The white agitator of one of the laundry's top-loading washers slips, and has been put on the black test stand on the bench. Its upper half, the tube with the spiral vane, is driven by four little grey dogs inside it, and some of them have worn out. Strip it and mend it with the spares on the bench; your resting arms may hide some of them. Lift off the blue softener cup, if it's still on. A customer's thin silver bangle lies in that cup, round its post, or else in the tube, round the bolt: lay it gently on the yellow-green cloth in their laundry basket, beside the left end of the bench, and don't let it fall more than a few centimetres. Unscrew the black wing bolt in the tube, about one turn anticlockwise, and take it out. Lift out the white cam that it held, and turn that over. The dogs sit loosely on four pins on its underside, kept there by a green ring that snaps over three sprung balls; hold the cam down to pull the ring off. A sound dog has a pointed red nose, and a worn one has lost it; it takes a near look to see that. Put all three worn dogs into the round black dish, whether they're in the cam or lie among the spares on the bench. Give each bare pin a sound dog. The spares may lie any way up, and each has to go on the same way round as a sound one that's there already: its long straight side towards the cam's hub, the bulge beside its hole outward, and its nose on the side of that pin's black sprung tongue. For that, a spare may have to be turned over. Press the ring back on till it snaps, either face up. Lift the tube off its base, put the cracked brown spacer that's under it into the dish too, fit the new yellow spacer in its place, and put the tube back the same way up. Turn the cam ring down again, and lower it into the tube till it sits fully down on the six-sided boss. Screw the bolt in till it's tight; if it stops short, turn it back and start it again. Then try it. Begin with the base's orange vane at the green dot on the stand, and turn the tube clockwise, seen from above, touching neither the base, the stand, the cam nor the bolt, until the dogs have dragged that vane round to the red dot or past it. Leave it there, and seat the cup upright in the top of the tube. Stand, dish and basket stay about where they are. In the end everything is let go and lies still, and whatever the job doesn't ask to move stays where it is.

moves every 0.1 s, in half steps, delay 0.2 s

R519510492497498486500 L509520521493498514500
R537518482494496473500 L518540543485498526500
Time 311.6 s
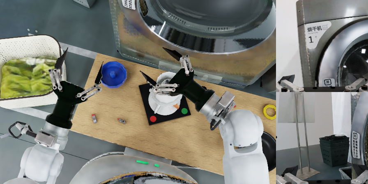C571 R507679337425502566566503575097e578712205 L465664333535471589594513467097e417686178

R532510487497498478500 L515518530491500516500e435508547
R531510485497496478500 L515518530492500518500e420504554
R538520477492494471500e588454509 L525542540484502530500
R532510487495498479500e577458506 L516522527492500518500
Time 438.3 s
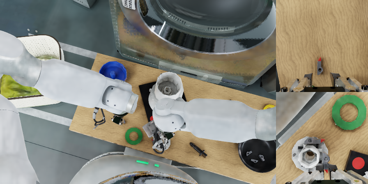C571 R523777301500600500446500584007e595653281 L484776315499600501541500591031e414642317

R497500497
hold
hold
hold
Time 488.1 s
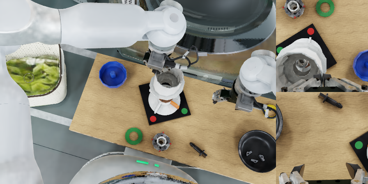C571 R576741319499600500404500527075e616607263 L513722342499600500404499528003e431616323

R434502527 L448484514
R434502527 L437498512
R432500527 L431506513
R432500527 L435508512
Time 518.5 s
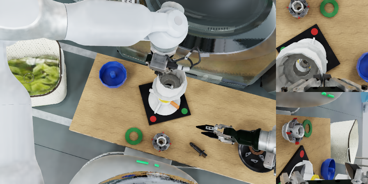C571 R552743297412540525461408510073e635646219 L516723341500600499404501526003e437608322

R501514467506500525500e486536530
R501510477505500521500e488530527
R499510484503498512500
R499510488502500508500
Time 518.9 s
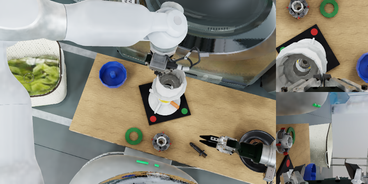C571 R553744291405517527483401505073e633653222 L516723341501600499403501526003e436609322

R498500490505500511500
R499504484503500514500
R497504486503500514500
R499506484503500514500
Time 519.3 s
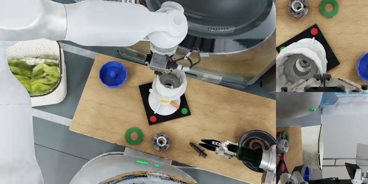C571 R553744288404508528492400502073e631657225 L516723341501600499403501526003e436609322

R497506488504498509500
R497506495
Re497510495
Re498506492
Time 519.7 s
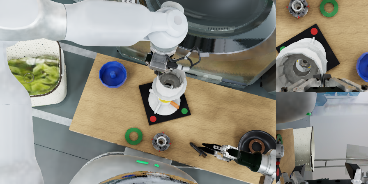C571 R553745285404501527499400500073e629662226 L516723341501600499403501526003e436609322

hold
hold
hold
hold
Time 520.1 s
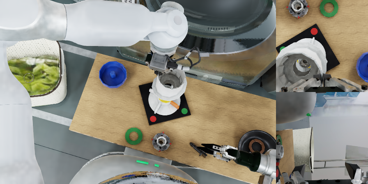C571 R552745285404500527500400500073e629663226 L516723341501600499403501526003e436609322

hold
hold
hold
hold
L500508500
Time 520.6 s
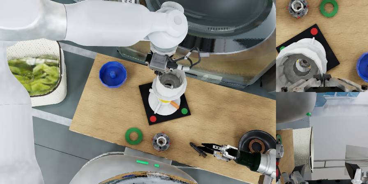C571 R552745285404500527500400500073e629663226 L516723341501600499403501526003e436609322

L498516500
L500522500
L500522500
L500520498
L500518498
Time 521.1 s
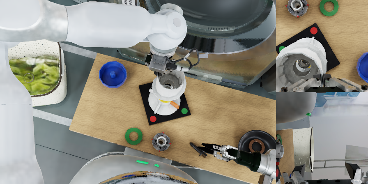C571 R552745285404500527500400500073e629663226 L515726342501600499403501526003e436611323

L500520498
L502522498
L500532500
L500534502
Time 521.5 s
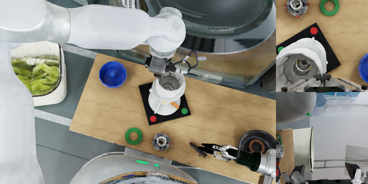C571 R552745285404500527500400500073e629663226 L516730341501600499403501526003e437613323

L500530500
L500524500
L500522500
L500520500e500522502
